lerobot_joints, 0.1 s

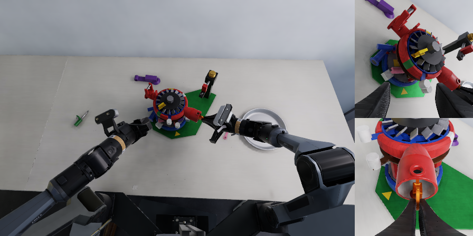R joints 9 101 -39 -74 -44 37, 323 -67 131, 38 78 -50, 91 -42 2, 3. L joints -40 55 -34 29 27 -81, 248 162 243, 73 -29 -62, 12 -83 54, 48. Camera -17 24 871, 42 2 -91, 5 -100 0
{"right_j1.pos": 9.3, "right_j2.pos": 101.1, "right_j3.pos": -39.4, "right_j4.pos": -74.2, "right_j5.pos": -43.7, "right_j6.pos": 36.7, "right_grip.pos": 3, "left_j1.pos": -39.8, "left_j2.pos": 54.8, "left_j3.pos": -33.8, "left_j4.pos": 29.1, "left_j5.pos": 27.0, "left_j6.pos": -81.5, "left_grip.pos": 48}

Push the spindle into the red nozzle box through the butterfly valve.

{"right_j1.pos": 9.8, "right_j2.pos": 101.5, "right_j3.pos": -39.9, "right_j4.pos": -73.9, "right_j5.pos": -43.5, "right_j6.pos": 36.6, "right_grip.pos": 0, "left_j1.pos": -39.8, "left_j2.pos": 54.8, "left_j3.pos": -33.8, "left_j4.pos": 29.1, "left_j5.pos": 27.0, "left_j6.pos": -81.5, "left_grip.pos": 48}
